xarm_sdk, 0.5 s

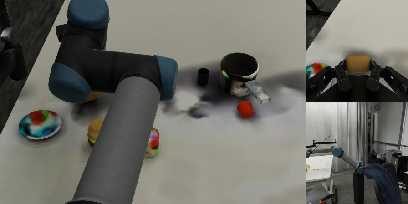R 857 -254 853, 37 3 -93, 8 -100 0, 56. Camera 15 -147 1561, 71 -23 -67, -31 -95 0
arm.set_servo_cartesian([857.4, -253.7, 853.3, 179.9, -21.9, 4.8])
arm.set_gripper_position(563)

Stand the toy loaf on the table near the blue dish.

arm.set_servo_cartesian([857.1, -254.1, 844.3, 180.0, -21.8, 4.8])
arm.set_gripper_position(228)
